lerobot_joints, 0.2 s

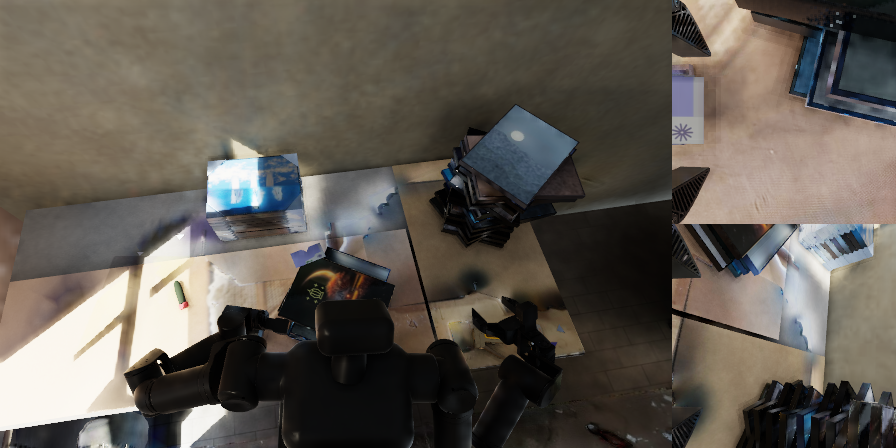R joints 34 -8 -60 -137 -4 41 75, 264 -450 306, 75 30 -59, 36 -93 -2, 103. L joints 14 64 -34 -124 -33 36 -58, 207 287 42, -1 -7 -100, -99 15 0, 94. Camera -101 36 1538, 46 -1 -89, 1 -100 1
{"right_j1.pos": 34.0, "right_j2.pos": -7.9, "right_j3.pos": -59.6, "right_j4.pos": -137.0, "right_j5.pos": -4.4, "right_j6.pos": 40.6, "right_j7.pos": 74.6, "right_grip.pos": 100, "left_j1.pos": 14.0, "left_j2.pos": 63.8, "left_j3.pos": -34.1, "left_j4.pos": -124.4, "left_j5.pos": -32.6, "left_j6.pos": 35.9, "left_j7.pos": -58.0, "left_grip.pos": 91}

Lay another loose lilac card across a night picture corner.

{"right_j1.pos": 34.0, "right_j2.pos": -7.9, "right_j3.pos": -59.6, "right_j4.pos": -137.0, "right_j5.pos": -4.4, "right_j6.pos": 40.6, "right_j7.pos": 74.6, "right_grip.pos": 100, "left_j1.pos": 12.7, "left_j2.pos": 62.1, "left_j3.pos": -35.6, "left_j4.pos": -122.6, "left_j5.pos": -33.8, "left_j6.pos": 35.5, "left_j7.pos": -58.1, "left_grip.pos": 77}
